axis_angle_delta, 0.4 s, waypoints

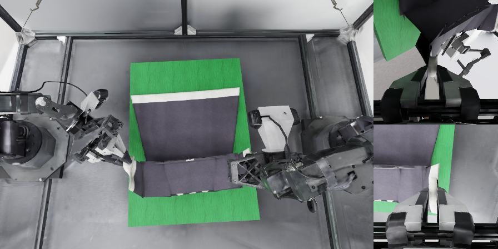R -72 -158 219, 26 6 -96, 9 -100 -4, 11. L -65 140 205, -48 -69 -55, 28 -71 64, 12. Camera -156 -7 799, 29 0 -96, 0 -100 0

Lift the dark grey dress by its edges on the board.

right position: -1.7 -0.1 -3.2; rotation: -0.06 -1.00 0.08 9.6; gripper: 0.0
left position: -1.3 0.3 -3.4; rotation: 0.37 -0.91 -0.18 11.1; gripper: 0.0
